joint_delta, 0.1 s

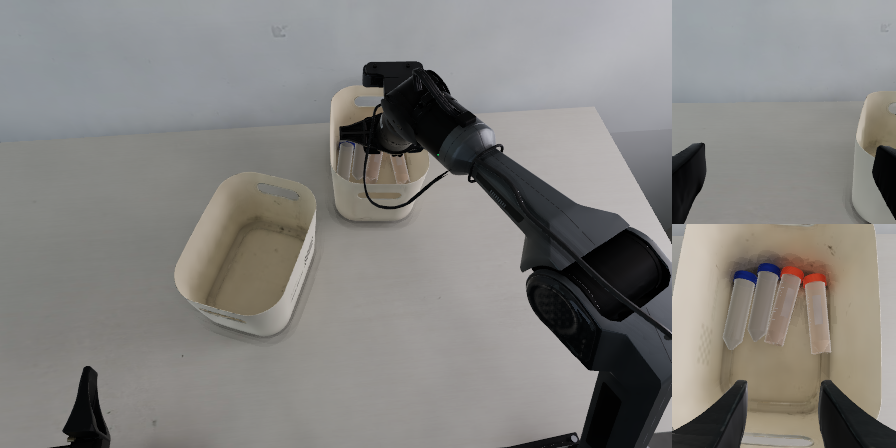R joints 21 116 -106 -17 57 35, 502 -171 210, 53 -8 -85, -15 -99 0, 42. L joints -2 3 -7 -2 14 6, 186 294 260, 99 -4 -12, -5 -100 -6, 99. Camera 46 -1 733, 51 -9 -85, -18 -98 0

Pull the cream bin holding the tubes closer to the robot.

R507527455481524519499
